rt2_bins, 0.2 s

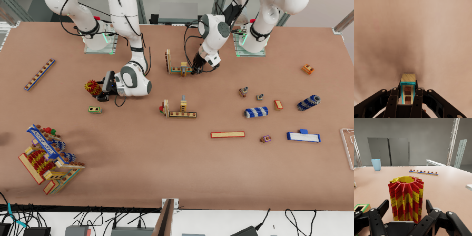R 372 -463 60, -10 -96 -25, -100 10 0, 88. L 209 118 23, -2 -30 -95, 100 -2 -2, 32. Camera 839 24 935, -32 0 -95, -1 100 0

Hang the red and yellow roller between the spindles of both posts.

0 128 128 128 128 128 128 117 128 128 128 128 128 128 255
